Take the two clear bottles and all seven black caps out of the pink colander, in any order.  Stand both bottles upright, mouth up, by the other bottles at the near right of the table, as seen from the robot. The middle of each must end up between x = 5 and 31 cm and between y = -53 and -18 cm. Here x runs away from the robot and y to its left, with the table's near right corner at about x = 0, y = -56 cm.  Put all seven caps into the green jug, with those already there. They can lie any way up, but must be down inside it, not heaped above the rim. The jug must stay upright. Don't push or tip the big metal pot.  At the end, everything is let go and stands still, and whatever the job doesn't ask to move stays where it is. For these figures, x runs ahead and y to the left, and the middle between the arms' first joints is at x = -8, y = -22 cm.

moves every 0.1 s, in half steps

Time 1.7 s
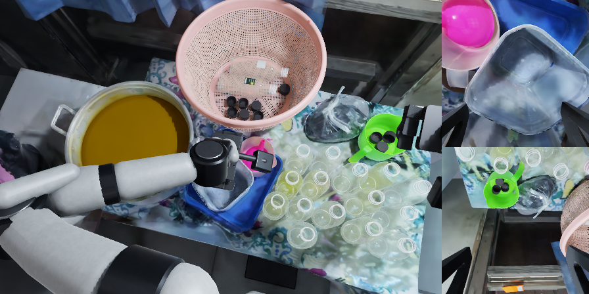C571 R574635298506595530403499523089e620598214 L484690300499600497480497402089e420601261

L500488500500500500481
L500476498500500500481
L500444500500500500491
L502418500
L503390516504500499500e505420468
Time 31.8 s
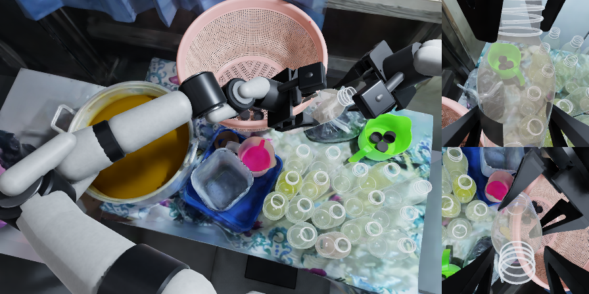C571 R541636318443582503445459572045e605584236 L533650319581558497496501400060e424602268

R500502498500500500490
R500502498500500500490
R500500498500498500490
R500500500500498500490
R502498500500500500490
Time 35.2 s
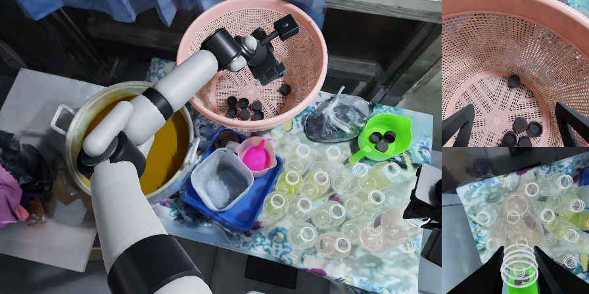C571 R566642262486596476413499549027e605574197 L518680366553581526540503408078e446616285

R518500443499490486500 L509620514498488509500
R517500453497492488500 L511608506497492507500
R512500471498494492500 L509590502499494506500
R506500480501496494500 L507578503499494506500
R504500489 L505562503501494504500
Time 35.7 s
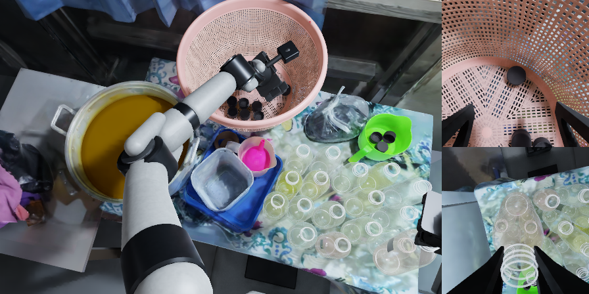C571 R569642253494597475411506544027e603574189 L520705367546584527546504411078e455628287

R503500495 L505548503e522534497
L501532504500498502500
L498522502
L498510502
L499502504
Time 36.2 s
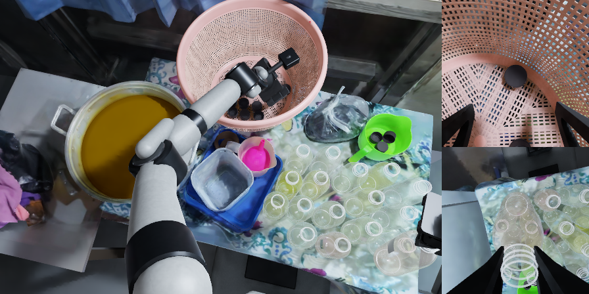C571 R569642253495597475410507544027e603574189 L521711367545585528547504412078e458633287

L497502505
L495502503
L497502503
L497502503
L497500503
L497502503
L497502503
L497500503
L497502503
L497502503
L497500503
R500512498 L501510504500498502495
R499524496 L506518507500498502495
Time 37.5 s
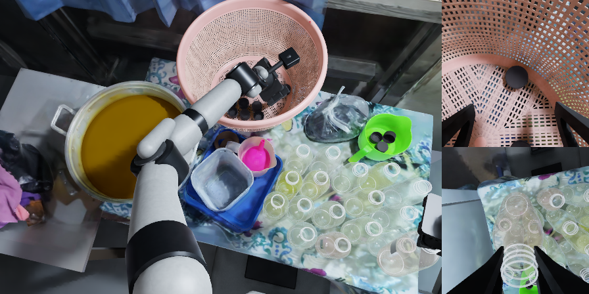C571 R570643252497597475410508544027e603574189 L521712368545585529548504412075e460633287

R492552493499500506500 L517538511500500502490
R490574492499502506500 L526552515500500502490
R491594486497502507500 L528550508498500500490
R487600486499502506500 L531542504498502498490
R488598482505502505500 L522530508500502500491
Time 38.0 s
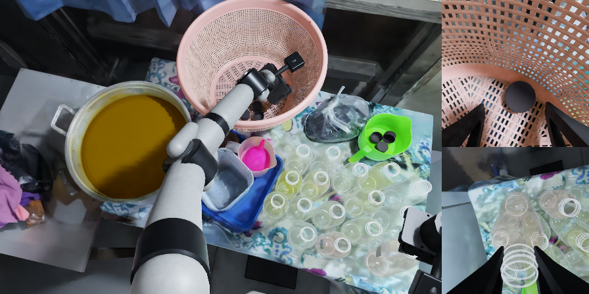C571 R570664250494597477411505545027e605577191 L526722372544585529548505412056e472637288

R485594477511500504500 L515526505
R485582477518500500500 L513520501
R487576476520502500500 L510518500
R488564480518502500500 L506512499
R490560484516502501500 L503506495
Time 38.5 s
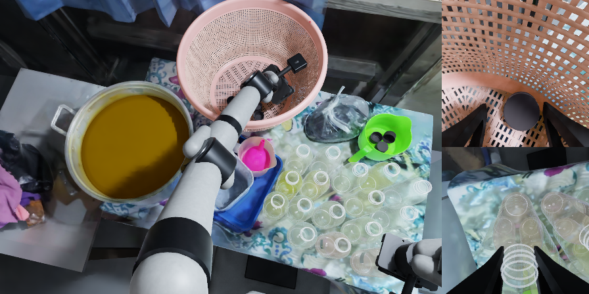C571 R568684244497600492410500544027e606580189 L528725373544585529548505412054e480637288

R492548491511502502500 L499504496
R491538496 L497504497
R495528503 L497504497
R496522501 L498504498
R496512499
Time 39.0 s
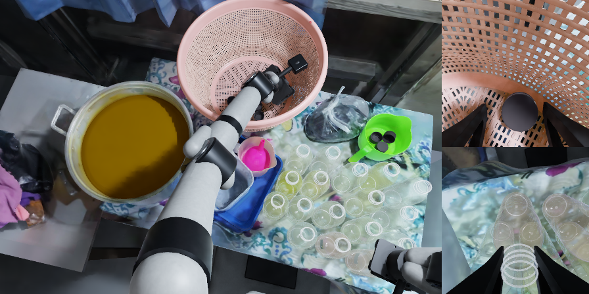C571 R567691243496600495410499544027e607582192 L528725373544585529548505412054e480637288

R498506502 L496502499
R498506502 L498502498
R498506502 L496502499
R498506500 L496502499
R500506500 L496502499
R500506500
R500506500
R500506500
R500506500
R500506500
R500506500
R500506500
R500506500500502502523 L500502498500500500495
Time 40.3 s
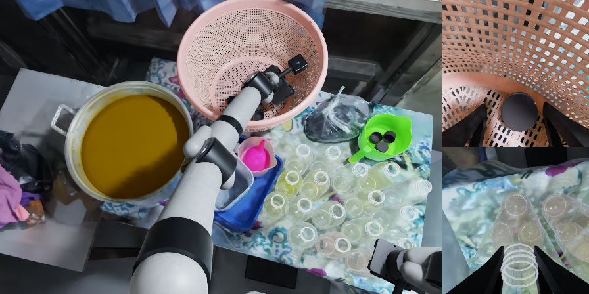C571 R567691243496600495410499544031e607582192 L528726372544585529547505412053e480637288

R500506500500502502523 L500502498500500500495
R498504500500502500514 L498500502500498500490
R498502502 L499498504500498500490
R498504500 L499498504500500500490
R498504500 L502498502502500500490
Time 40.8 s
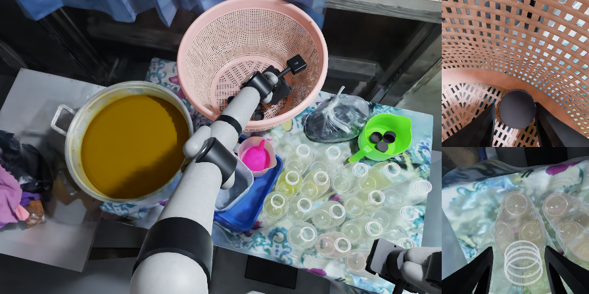C571 R567692243496600495411499545048e607582192 L528726372544585528548504412035e480637288

R496502501 L502498502502500500490
R496502501 L503496503502500500490
L501496504502500500490
L501496504502500500495
L499496504502500500495
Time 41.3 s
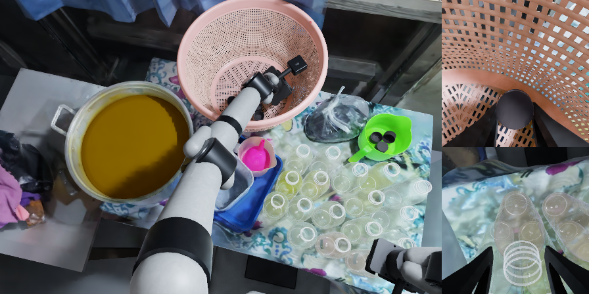C571 R567692243496600495411499545048e607582192 L528726372544585528548504412031e479637288

R498492500 L495492503502500500495
R500480500 L490486502502500500505
R500452500 L482482504
R501426506 L477476507
R516412517 L473470506
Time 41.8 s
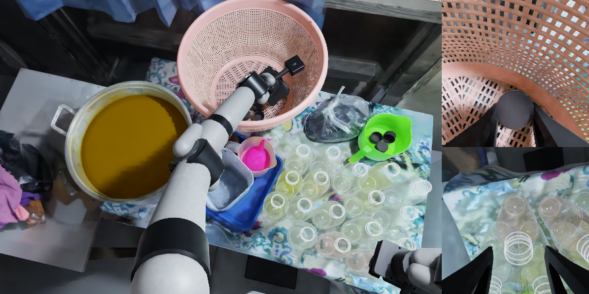C571 R566682242495600493410498544048e604580186 L526724370545585528547504412031e473636288

R527410521 L468466503
R541426528 L465452497
R549446528 L462440494
R548464523 L467410497505504503500
R537470521 L467388499507508505500
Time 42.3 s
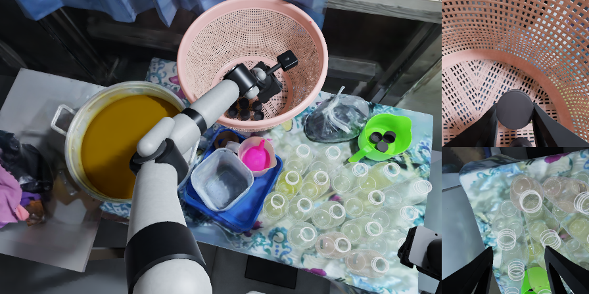C571 R575668247495600494410498545048e601578179 L519709367545585527545504411031e458630287

R523478513 L478366505509512504500
R519484510 L488358509511514506500
R507490505 L500360500511518506500
R507494505 L509360492511520506500
R505496505 L529376473511524506500
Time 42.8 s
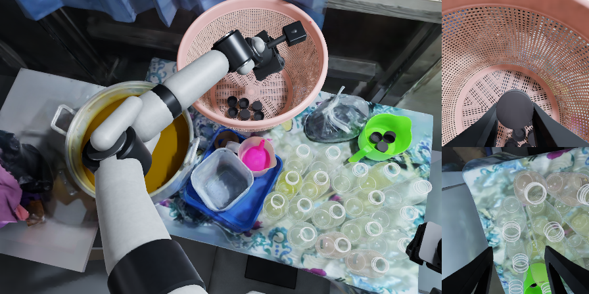C571 R578666248495600494411498545048e601578179 L519679366546585526532512406031e448612286

R505496505 L548386457514526507500e486448491
R505494503 L576424433512528508500e499470496
R505494503 L590454425513528505500
R505494503 L597486420511526506500
R503496505 L603498417513524505500
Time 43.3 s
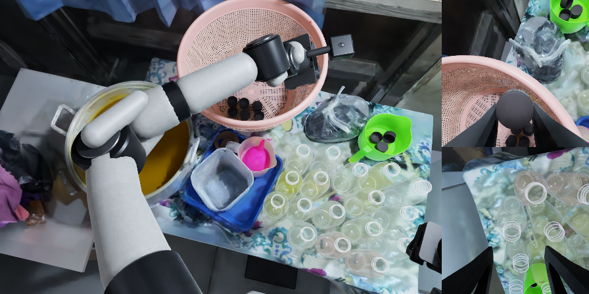C571 R578666248495600494411498545048e601578179 L539664347547585523507522403031e450605285

R503496505 L607502416513524505500
R505494503 L607500416513526505500
R505494503 L608508422513524503500
R505494503 L611518425511522504500
R503496505 L612542439509520504500
